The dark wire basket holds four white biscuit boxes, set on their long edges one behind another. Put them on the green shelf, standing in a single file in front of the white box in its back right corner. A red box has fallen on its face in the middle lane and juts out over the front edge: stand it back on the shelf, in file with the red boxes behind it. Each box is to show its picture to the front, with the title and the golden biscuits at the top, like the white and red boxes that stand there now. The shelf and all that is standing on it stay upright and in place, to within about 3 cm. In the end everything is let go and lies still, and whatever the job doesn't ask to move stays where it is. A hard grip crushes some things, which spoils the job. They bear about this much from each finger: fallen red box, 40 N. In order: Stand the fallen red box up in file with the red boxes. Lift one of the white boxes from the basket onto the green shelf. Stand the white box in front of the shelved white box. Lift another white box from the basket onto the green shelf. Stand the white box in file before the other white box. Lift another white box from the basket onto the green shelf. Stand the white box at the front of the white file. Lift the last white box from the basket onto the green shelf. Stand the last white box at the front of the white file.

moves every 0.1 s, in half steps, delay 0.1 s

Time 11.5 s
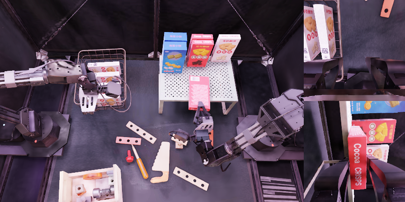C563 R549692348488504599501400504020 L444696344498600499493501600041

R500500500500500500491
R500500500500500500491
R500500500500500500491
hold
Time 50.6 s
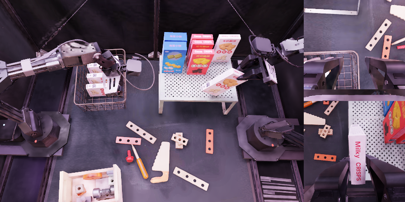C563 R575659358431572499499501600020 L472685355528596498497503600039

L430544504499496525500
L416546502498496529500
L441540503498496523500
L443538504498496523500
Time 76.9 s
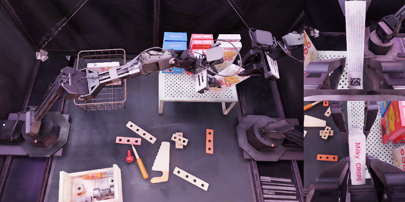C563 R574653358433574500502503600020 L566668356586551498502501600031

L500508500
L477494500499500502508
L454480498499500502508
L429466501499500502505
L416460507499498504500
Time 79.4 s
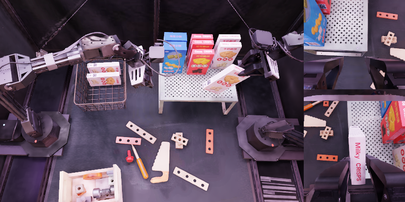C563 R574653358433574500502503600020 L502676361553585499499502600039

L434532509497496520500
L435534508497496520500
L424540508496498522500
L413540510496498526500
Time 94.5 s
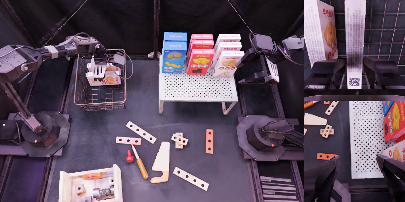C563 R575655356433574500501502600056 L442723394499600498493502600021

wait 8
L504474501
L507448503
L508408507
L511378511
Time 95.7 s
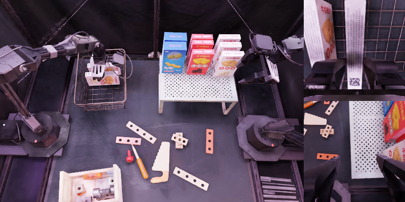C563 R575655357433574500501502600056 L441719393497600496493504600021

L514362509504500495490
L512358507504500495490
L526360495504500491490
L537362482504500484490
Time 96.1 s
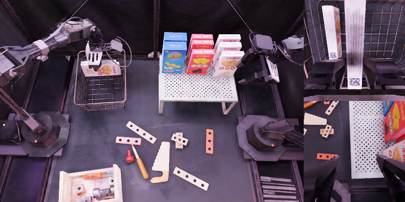C563 R575655357433574500501502600056 L442695393498600496492504600021

L560384461504502474490
L576400445504502467490
L580430442505504465490
L579450444505504465490
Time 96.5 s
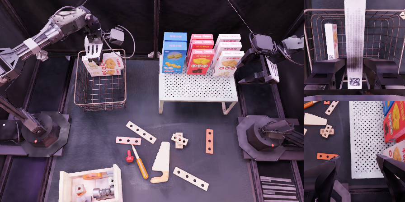C563 R575655356433574499501502600056 L451681386510599497493504600021

L576464447504502467490
L550478465502500477490
L548486463501502479490
L557486457501500475490
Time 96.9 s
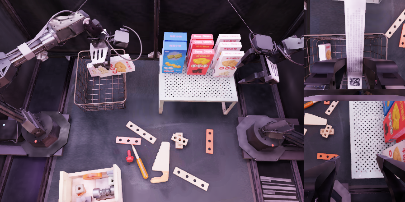C563 R575655356433574499501502600056 L463676377527596498495503600021

L567484446501502470490
L549488461501502479490
L551486466501502479490
L563486464501500475490
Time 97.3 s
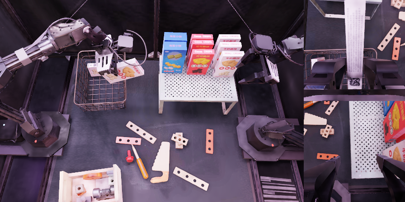C563 R575655356433574499501502600056 L471675371538593499497503600021

L575484456501502470490
L555486467500502478490
L557486474499500480490
L568486479500500477490
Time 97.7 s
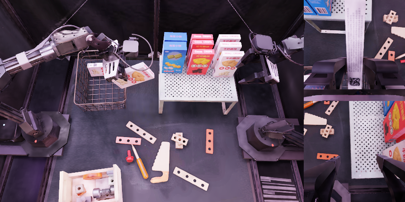C563 R575655356433574499501502600056 L482673364550587499498503600021

L583486472502500473490
L562494478500502483490
L564496484500502483490
L574496490499500480490
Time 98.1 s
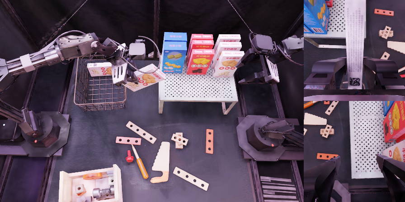C563 R575655356433574499501502600056 L492672360559580498499502600021

L592490488501500475490
L568486489501502481490
L571480493501502479490
L581478496502500477490
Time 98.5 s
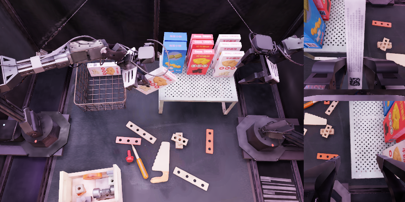C563 R575655356433574499501502600056 L502673358566575498500503600021

L596478496502500473490
L569480492501502479490
L569478492501502479490
L581476494502500477490
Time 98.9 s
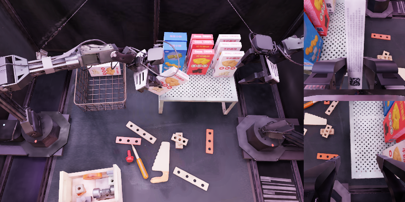C563 R575655356433574499501502600056 L515673357574567498501503600021

L595478491501500475490
L569478492501502481490
L569476494503502482490
L581476496503500482490
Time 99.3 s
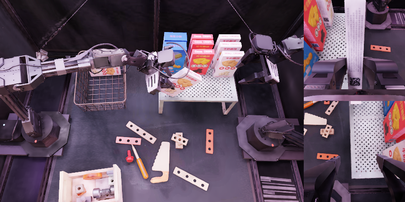C563 R575655356433574499501502600056 L526673356579561497502503600021

L594476495501500479490
L567474493502500484490
L566474495501500487490
L578474497502500490490
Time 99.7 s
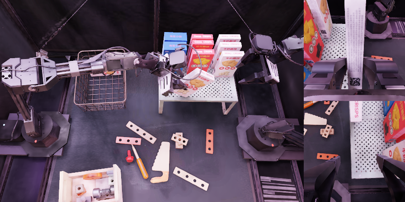C563 R575655356433574499501502600056 L538673355583555497502502600021

L590474500502500490490
L563476496504502491490
L560474495503502493490
L562470500501500492490
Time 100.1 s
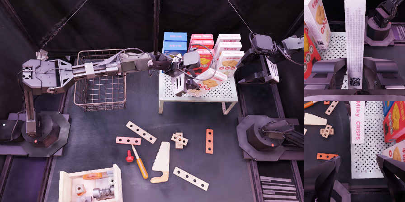C563 R575655356433574499501502600056 L549674355584554497502502600021

L564470501501500492490
L556470498503500493490
L544468495503500493490
L536466494503500493490
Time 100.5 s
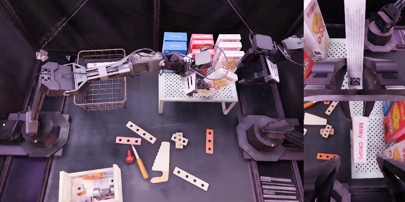C563 R575655356433574499501502600056 L559674355584554497502502600021

L531466497501500492490
L527468497501500492490
L524468498501500492490
L522464498503500493490
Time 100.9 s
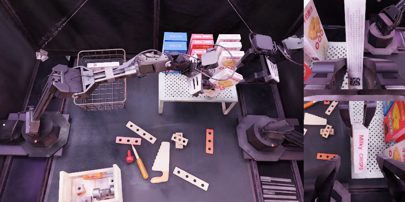C563 R575655356433574499501502600056 L562674355584554497502502600021

L523466496501500492490
L521464495501500492490
L516464497501500492490
L510464497503500493490
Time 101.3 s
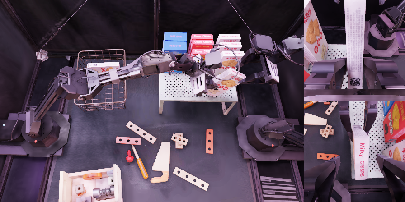C563 R575655356433574499501502600056 L565675355584555497502502600021

L506464496503500493490
L506464496501500492490
L507462494502500490490
L506462496502500490490
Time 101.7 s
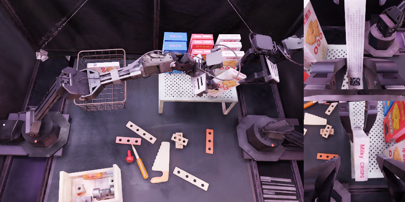C563 R575655356433574499501502600056 L566674355584555498502501600021

L503468497501500492490
L501474496
L501478498
L499480502
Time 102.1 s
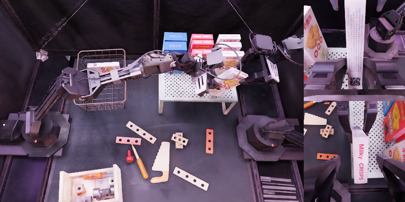C563 R575655356433574499501502600056 L566672355585553498502501600021

L497486501
L497488501
L497492501
L497496501
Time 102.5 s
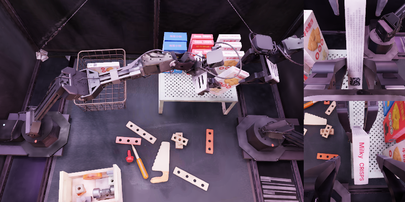C563 R575655356433574499501502600056 L567670355586552498502501600021

hold
hold
L499506502
L500508500
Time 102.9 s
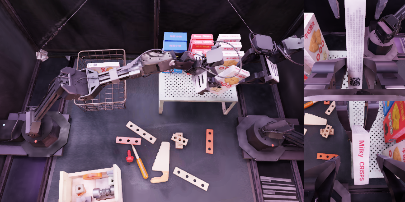C563 R575655357433574500501501600056 L566670355586551498502501600021

L499508502
L500506500
L500504500
hold
L500504500
L499504502
L500506500
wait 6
R499502502500500500477
R500504506498502499477
R500504506498502499487
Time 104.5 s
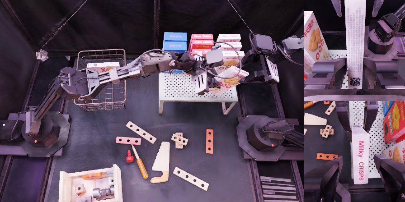C563 R575655357433574500501502600042 L566670355586552498502501600021

R499506508
R500506506
R500504504
R500504504
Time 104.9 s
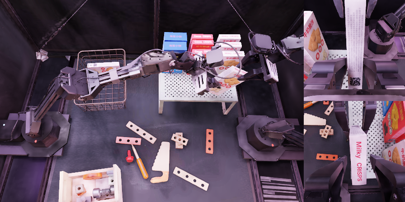C563 R575655357433574500501502600035 L566670355586552498502501600021

R501504503
R501504503
R501502503501500498465
R501502503501500498465
R501502503500500500479
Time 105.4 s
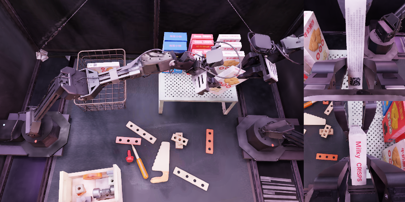C563 R575656358433574500502502600020 L566670355586552498502501600021

R502502501500500500481
R500500500500500500481
R500500500500500500481
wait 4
L500498500500500500514
L500500500500500500512
L500500500500500500509
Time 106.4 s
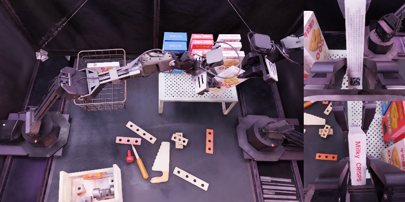C563 R575656358433575500502502600020 L566670355586552498502501600026

hold
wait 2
L477486500500500500508
L452470501500500500508
L431466506499500502505
